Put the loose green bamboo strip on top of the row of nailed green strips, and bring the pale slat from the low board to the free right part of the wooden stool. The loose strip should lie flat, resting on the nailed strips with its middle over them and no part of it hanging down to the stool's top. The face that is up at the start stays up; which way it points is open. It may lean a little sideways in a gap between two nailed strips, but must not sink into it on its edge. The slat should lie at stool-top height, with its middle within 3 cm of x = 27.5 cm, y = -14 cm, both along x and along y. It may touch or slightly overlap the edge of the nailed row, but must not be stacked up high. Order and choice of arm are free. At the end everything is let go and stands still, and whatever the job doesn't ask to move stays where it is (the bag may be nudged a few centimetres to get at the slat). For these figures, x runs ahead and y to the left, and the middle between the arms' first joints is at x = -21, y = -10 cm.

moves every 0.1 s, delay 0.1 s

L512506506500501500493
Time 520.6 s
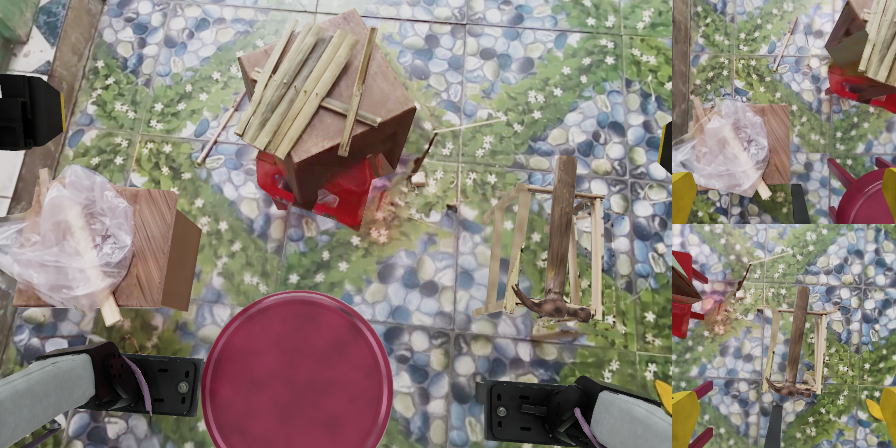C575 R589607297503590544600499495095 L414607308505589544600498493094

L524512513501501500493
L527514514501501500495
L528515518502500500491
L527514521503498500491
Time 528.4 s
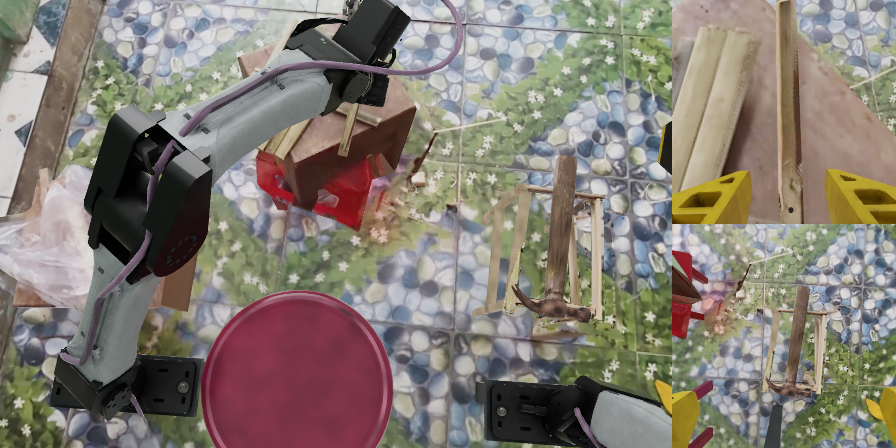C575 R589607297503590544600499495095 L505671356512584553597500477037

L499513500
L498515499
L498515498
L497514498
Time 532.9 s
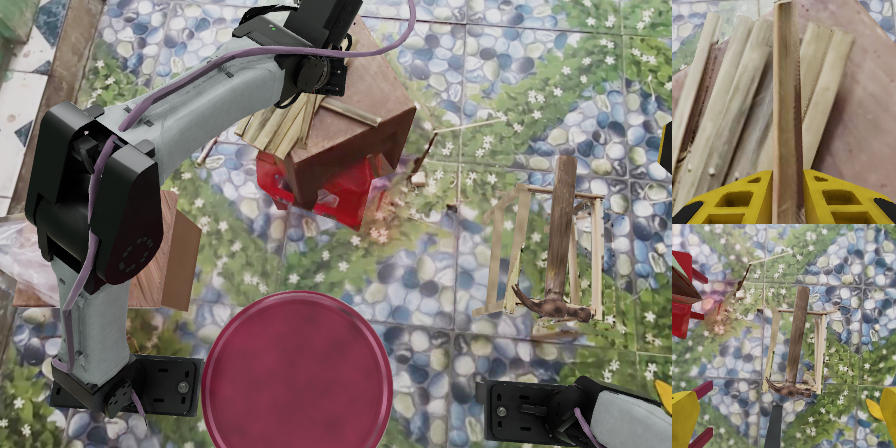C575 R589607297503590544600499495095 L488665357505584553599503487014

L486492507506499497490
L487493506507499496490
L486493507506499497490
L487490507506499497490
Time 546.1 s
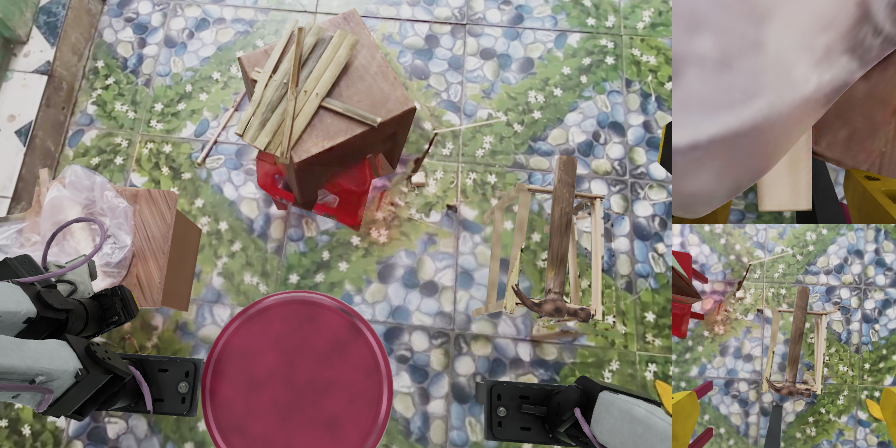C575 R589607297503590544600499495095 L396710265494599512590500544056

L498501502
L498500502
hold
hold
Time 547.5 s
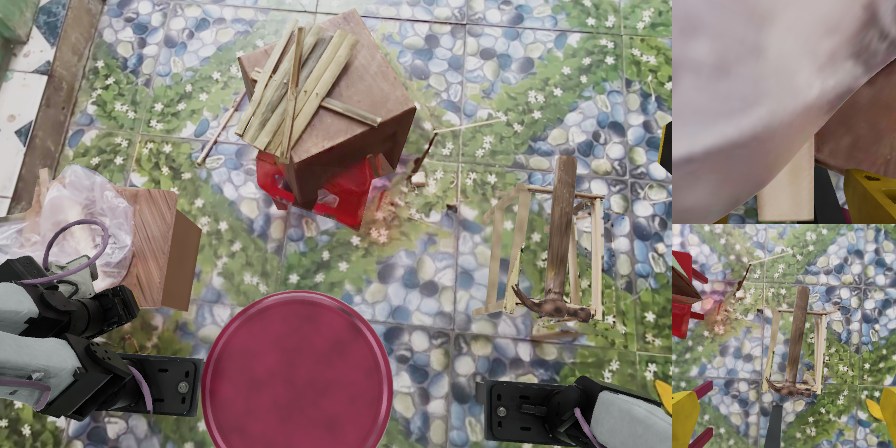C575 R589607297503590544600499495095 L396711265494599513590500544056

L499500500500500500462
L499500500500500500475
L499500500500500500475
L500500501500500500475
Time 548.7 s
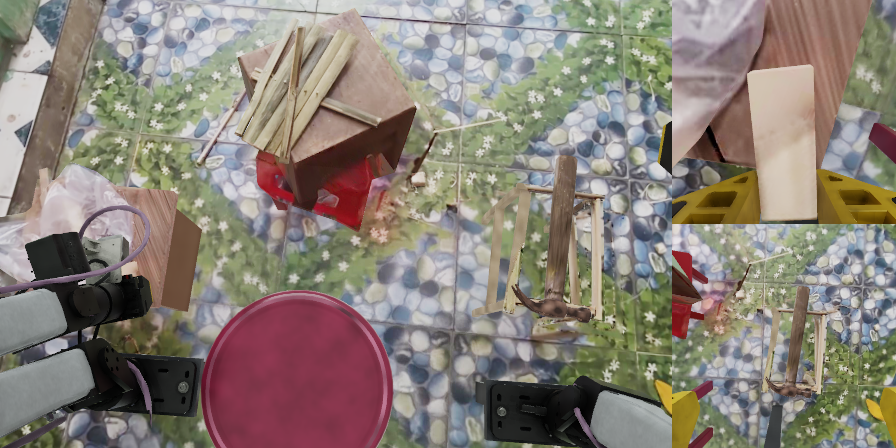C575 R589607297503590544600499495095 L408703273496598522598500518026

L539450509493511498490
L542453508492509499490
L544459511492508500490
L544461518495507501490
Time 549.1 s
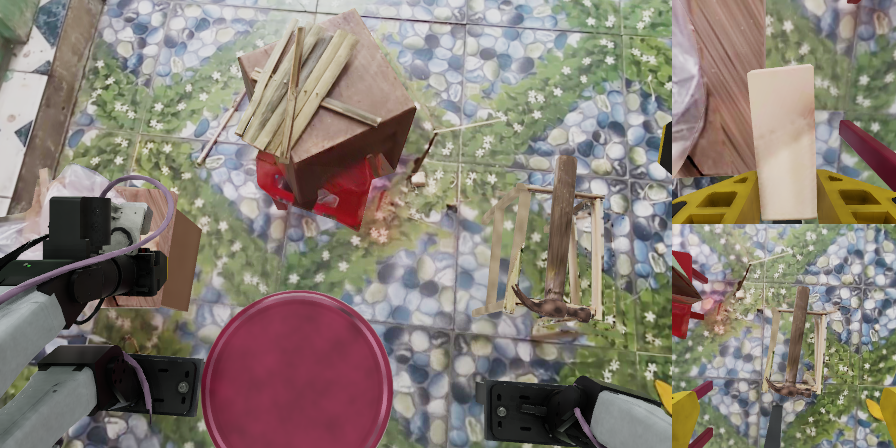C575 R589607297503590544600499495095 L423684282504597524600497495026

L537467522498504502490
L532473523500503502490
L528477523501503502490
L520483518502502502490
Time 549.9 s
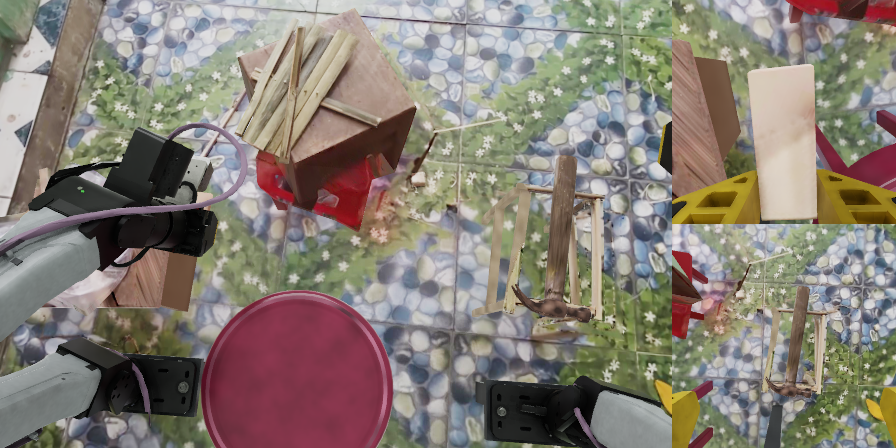C575 R589607297503590544600499495095 L444671295508598521597497478026

L526484525504505501490
L528485525504506501490
L534484530505507501490
L528485525505506501490
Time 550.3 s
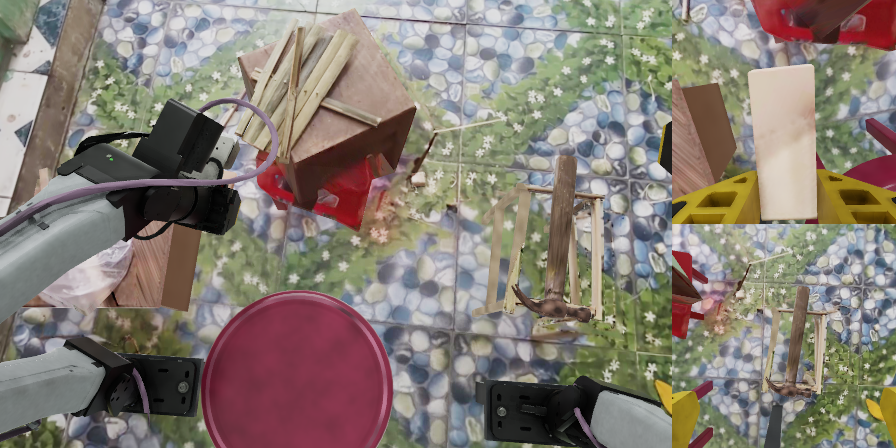C575 R589607297503590544600499495095 L453667302510597522596496472026

L528486525505506501490
L529487527505507501490
L535487531505509501490
L529489525505507501490
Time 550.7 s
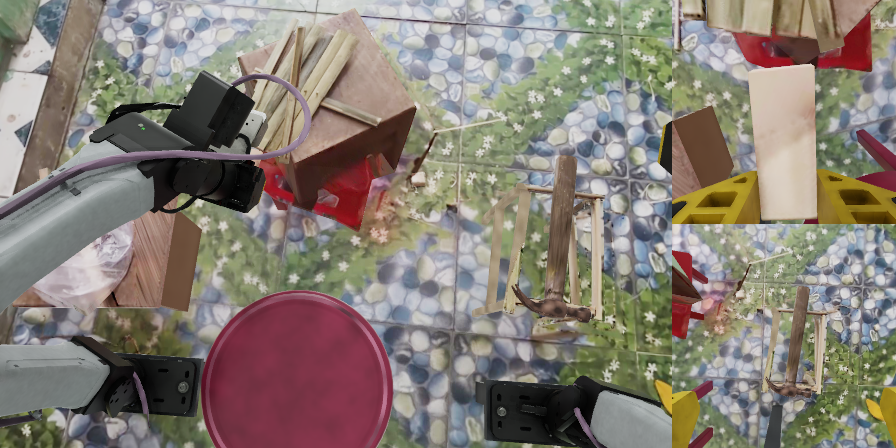C575 R589607297503590544600499495095 L463664309512596523594496465026

L529490524505508501490
L531491525504508501490
L537491531505510501490
L531492525504508501490
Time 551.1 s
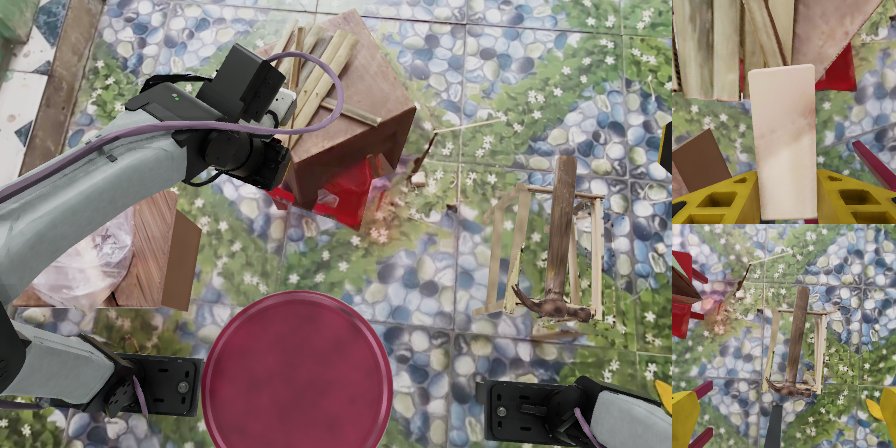C575 R589607297503590544600499495095 L472663317515596525591497458026

L530494523504508501490
L531494524504509501490
L538495529504510500490
L532496523504509500490
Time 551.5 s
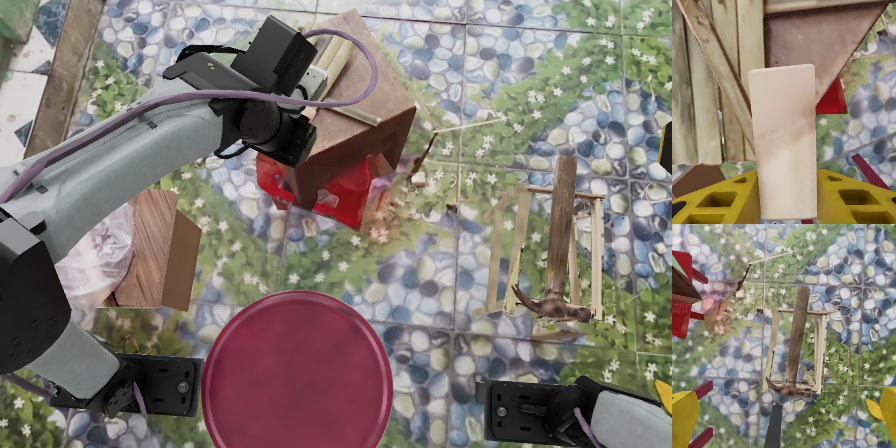C575 R589607297503590544600499495095 L481662325517595526587498451026

L531499522503509500490
L532500523503509500490
L539501529504510500490
L533502522503509500490
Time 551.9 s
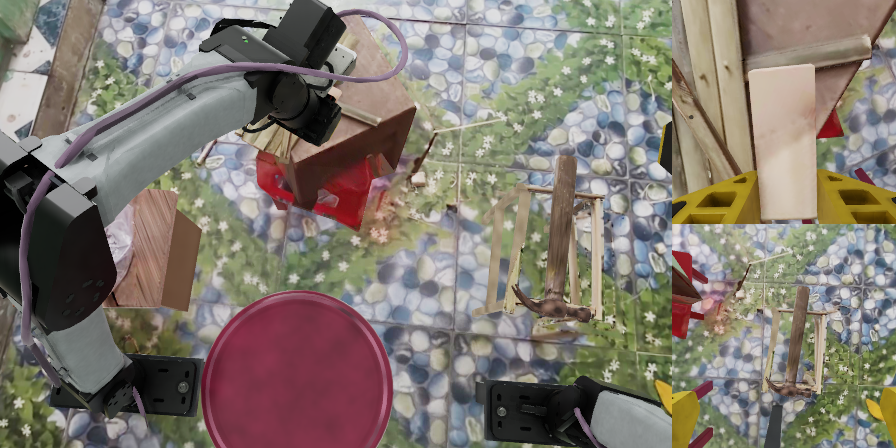C575 R589607297503590544600499495095 L488662333519594527584499446026

L532505519502508500490
L531508520501506501490
L536510526502505500490
L529510520501504501490
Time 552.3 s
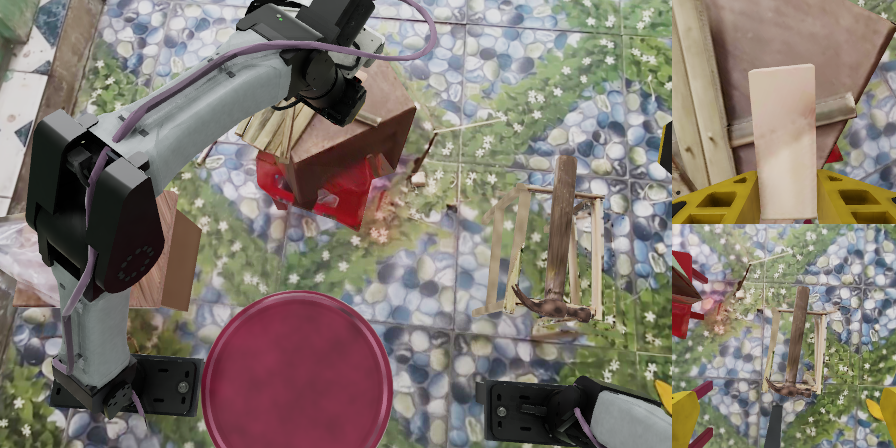C575 R589607297503590544600499495095 L499664343521593528580500440026

L524514514500503501490
L520514510
L520514511
L518514509
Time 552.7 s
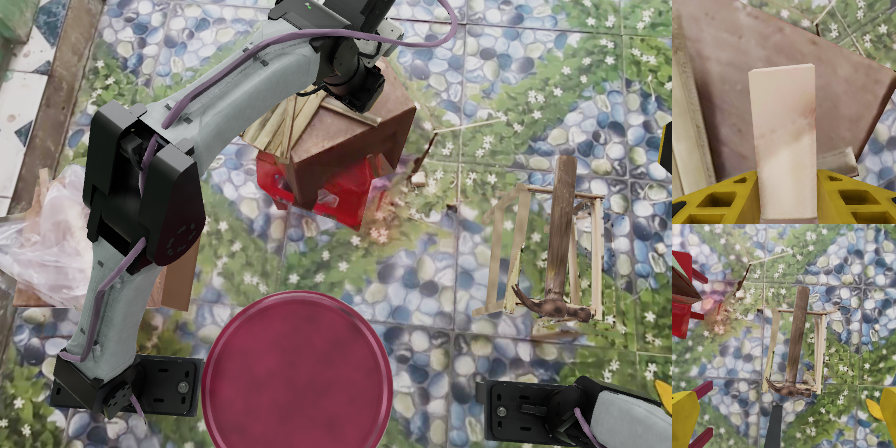C575 R589607297503590544600499495095 L505669349522593528579500438026

L516512506
L513510504
L512509502
L511508501
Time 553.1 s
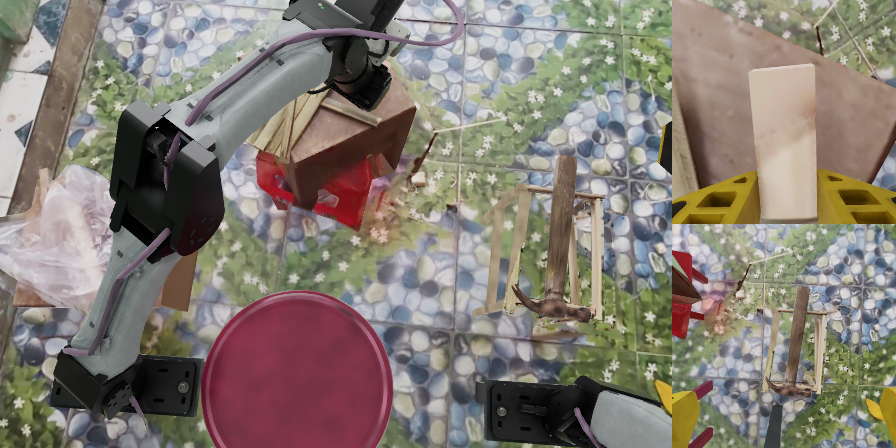C575 R589607297503590544600499495095 L507673351521594527579500438026

L511509502
L512509503
L512509503
L512506502
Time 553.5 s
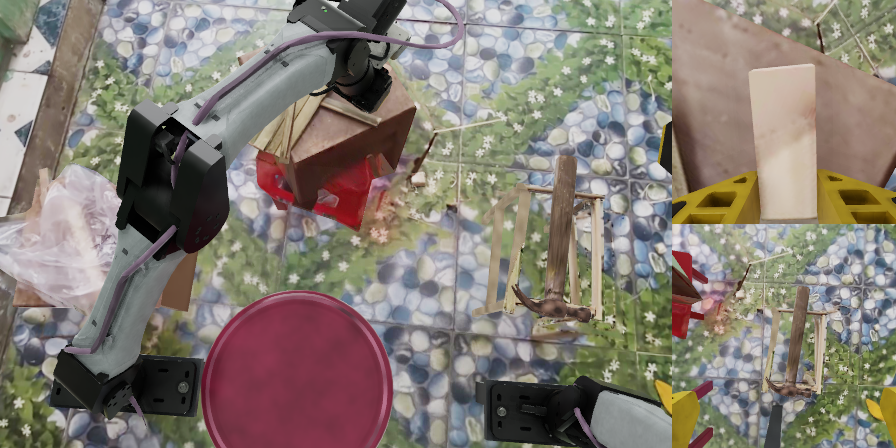C575 R589607297503590544600499495095 L508675352521594527579500438026

L512503502503502499490
L512501502503502499490
L511500502503502499490
L511501502
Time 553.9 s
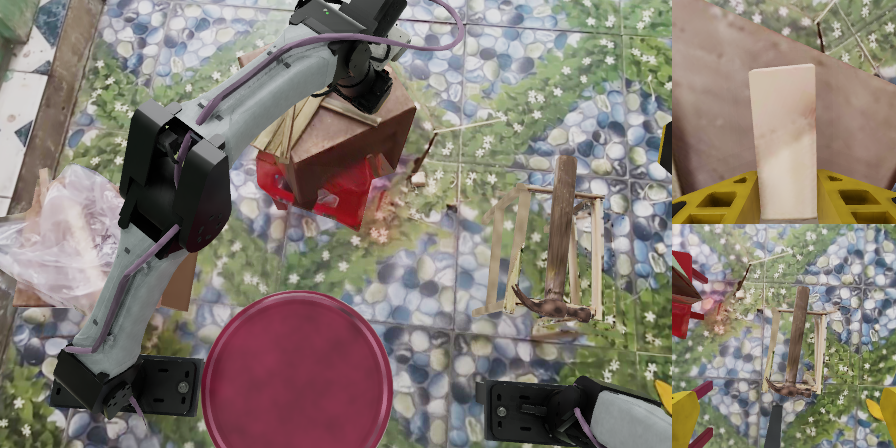C575 R589607297503590544600499495095 L508677352521594526578500438026

L510501502
L511501502
L511501502
L510501502
L510501502
L510500502
L510500502
L510500502
L510500502
L510500502
L509501501
L508501501
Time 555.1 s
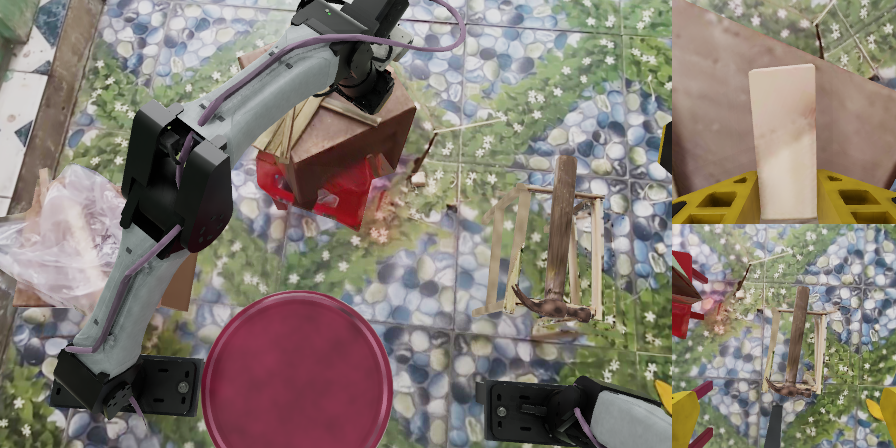C575 R589607297503590544600499495095 L509677352521594527578500437026

L507501502
L506501502
L506501502
L506501502
L506501502
L506501502
L506501502
L506501502
L505500501
L504500501
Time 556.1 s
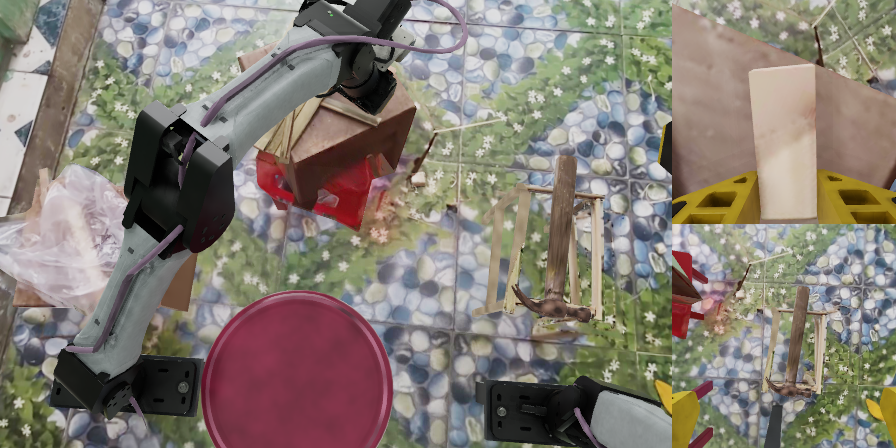C575 R589607297503590544600499495095 L510677352522594527578500437026

L502499501
L500499502
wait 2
L499499501500499500521
L499499501500499500521
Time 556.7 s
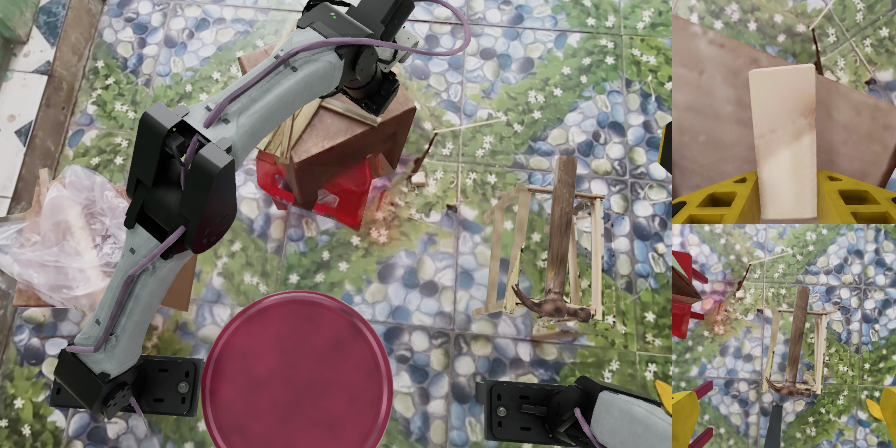C575 R589607297503590544600499495095 L511677352522594527577500436026

L500499501500499500519
hold
hold
L498501500
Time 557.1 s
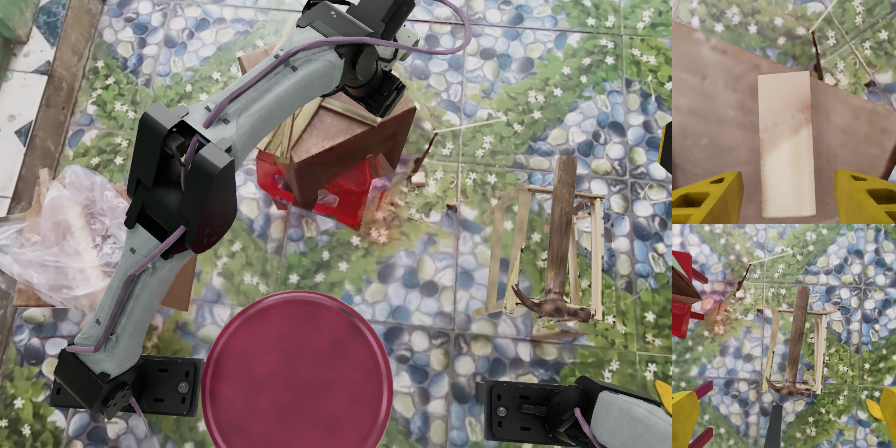C575 R589607297503590544600499495095 L511676352523593528577500436045

L498502499
L500481501506500496500
L502461503512500490500
L499437500513500490500
L500410500514499489500
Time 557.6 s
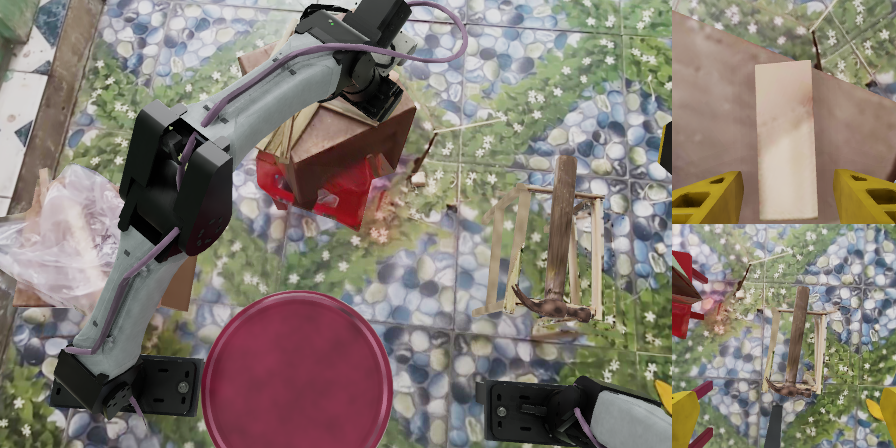C575 R589607297503590544600499495095 L510677351524593529577500437045

L503419505512499490500
L493425492510500492500
L483433480507500494500
L472438466506500495500
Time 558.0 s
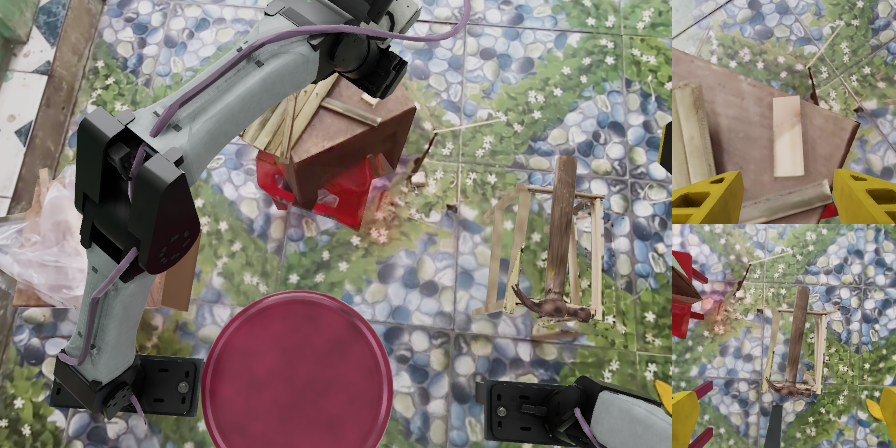C575 R589607297503590544600499495095 L511658352531587539577501437045

L467436460507499494500
L476451471507499495500
L488467486506499496500
L498484498504500497500
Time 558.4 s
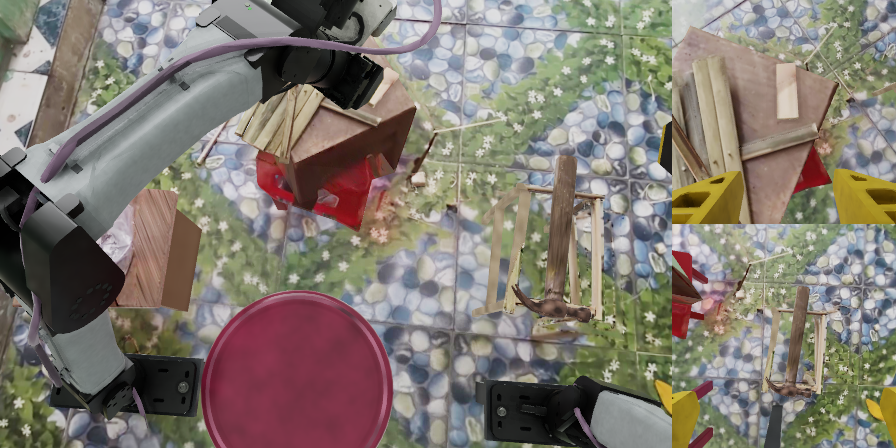C575 R589607297503590544600499495095 L502641341534584543577501437045

L498498498
L497499498
L497499498
L497499498
L497499498
L497499498
L497499498
L497499498
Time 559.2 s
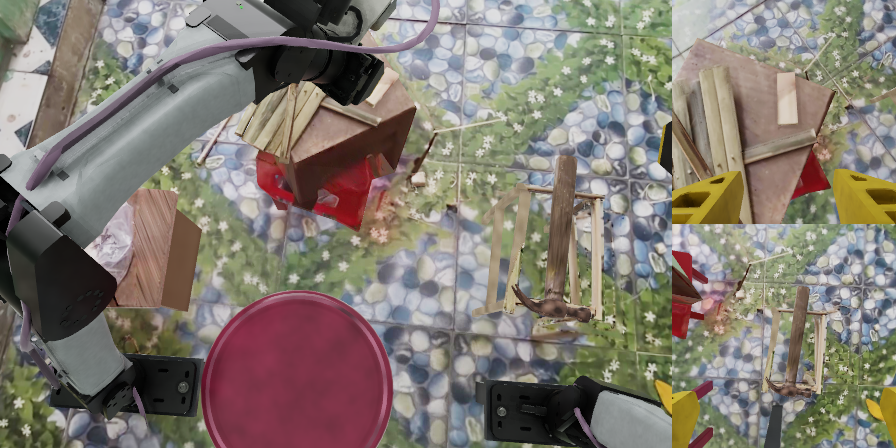C575 R589607297503590544600499495095 L502639341535583544577501437045

L497497498
L499493499
L499491500
L499490500
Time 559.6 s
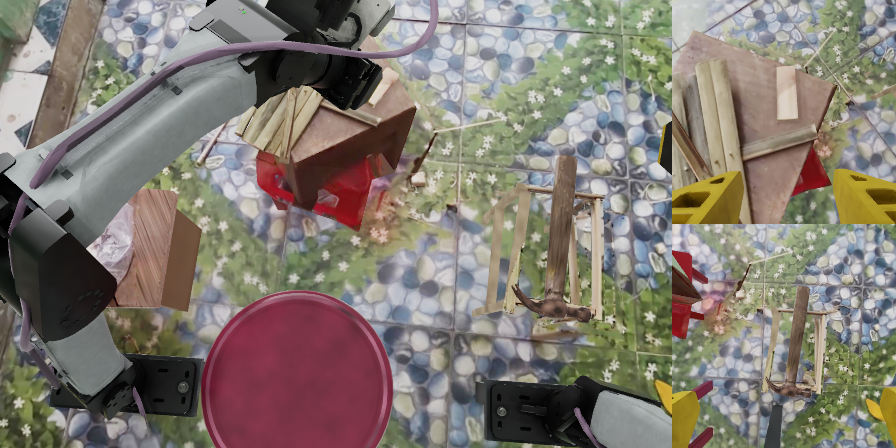C575 R589607297503590544600499495095 L502641340535583543577501437045

L499491500
L499491499
L499491499
L499491499
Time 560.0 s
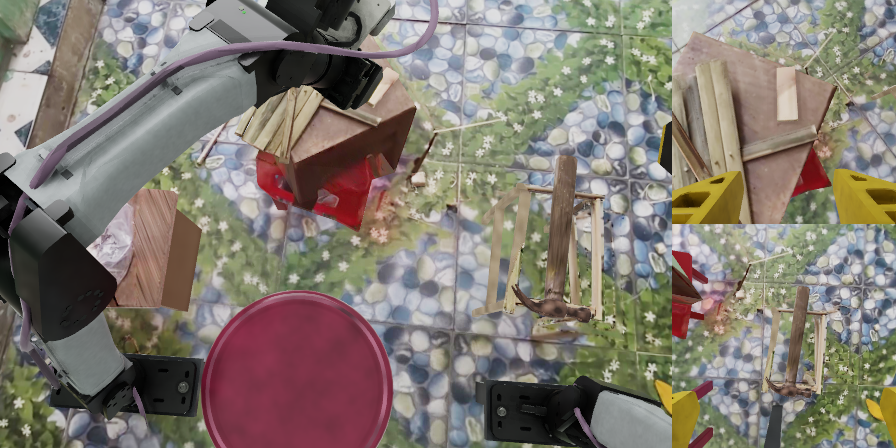C575 R589607297503590544600499495095 L502641340535583543577501437045

L499490499
L499490499
L499491499
L499491499
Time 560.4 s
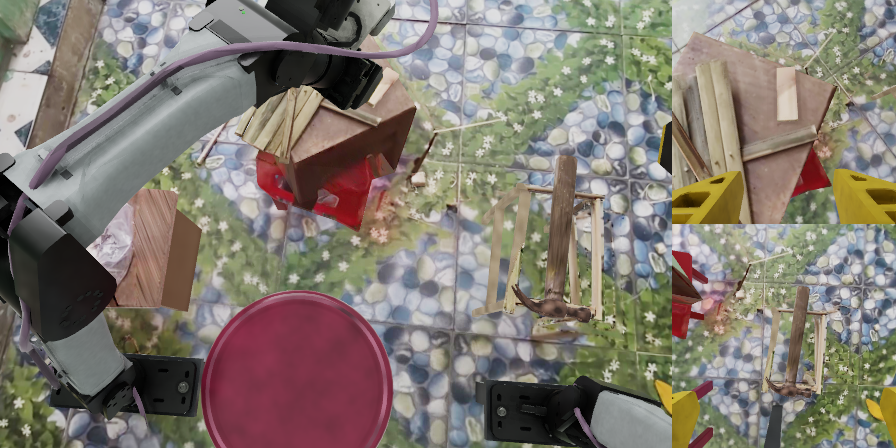C575 R589607297503590544600499495095 L502641340535583543577501437045

L499491499
L499492499
L499492499
L499492500
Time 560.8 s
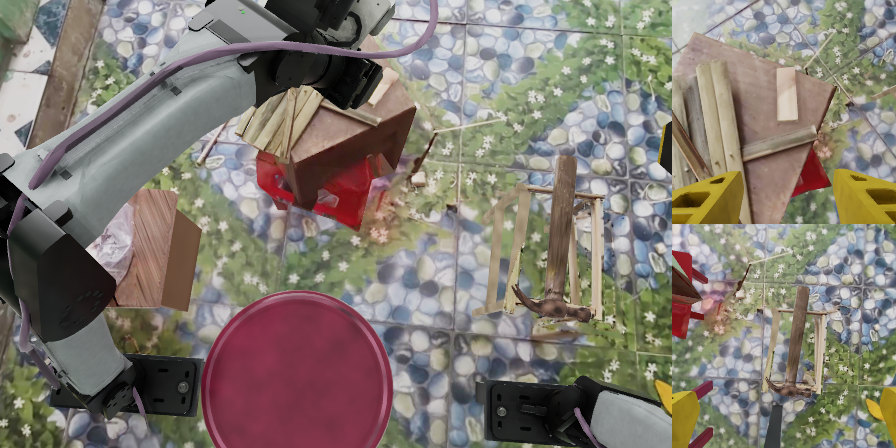C575 R589607297503590544600499495095 L502641340535583543577501437045

L499492500
L499492499
L499492499
L499492500
L499491499
L499491499
L499492499
L499491500
done
